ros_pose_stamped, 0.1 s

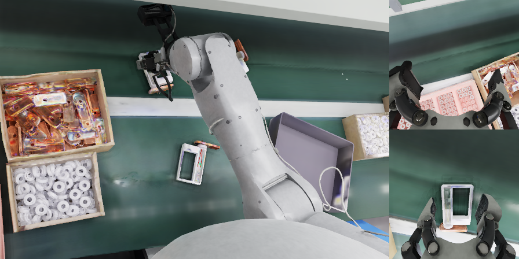R 522 -71 13, 36 9 -93, 28 -96 1, 81. L 450 345 204, 76 -21 -61, -25 -97 1, 121. Camera 143 207 840, 23 -39 -89, -10 -92 38
right_pose: {position: {x: 0.5217, y: -0.0710, z: 0.0133}, orientation: {x: -0.972, y: -0.138, z: -0.189, w: 0.022}}
right_gripper: {position: 0.0806}
left_pose: {position: {x: 0.4499, y: 0.3447, z: 0.2035}, orientation: {x: 0.891, y: -0.111, z: 0.436, w: 0.061}}
left_gripper: {position: 0.1206}

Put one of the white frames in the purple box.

right_pose: {position: {x: 0.5237, y: -0.0704, z: 0.0094}, orientation: {x: -0.972, y: -0.137, z: -0.189, w: 0.024}}
right_gripper: {position: 0.0763}
